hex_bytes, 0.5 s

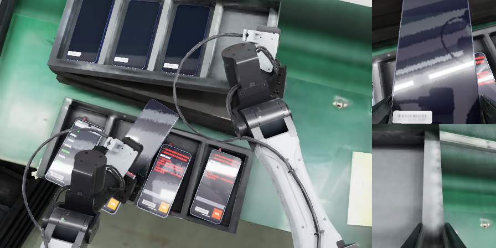R 158 869 349, 29 64 71, 96 -21 -21, 18. L -124 987 167, 36 72 59, 85 0 -52, 77. Camera 1134, 0 97 24, 100 0 0

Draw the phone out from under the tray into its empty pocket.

7EE7EE80D7FB7EF83AFFF77280D74981281B7E7A13
